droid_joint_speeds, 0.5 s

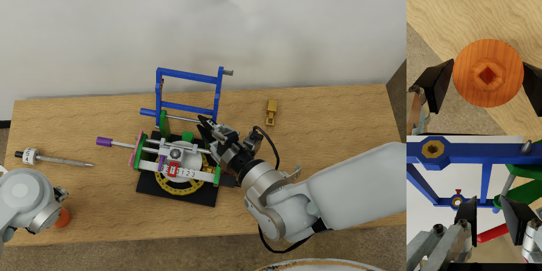R joints 37 63 -112 110 -140 24 -57, 520 26 411, 80 52 -28, -39 10 -92, 29. L joints 36 -21 6 -114 -136 2 -79, 366 388 304, 17 20 -96, 75 -66 0, 68. Camera 129 45 1214, 41 -3 -91, -6 -100 0

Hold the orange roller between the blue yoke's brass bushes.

[0.00, 0.00, 0.00, 0.00, 0.00, 0.00, 0.00, 0.69, -0.13, 0.02, 0.20, 0.06, -0.02, -0.03, 0.09, 0.72]
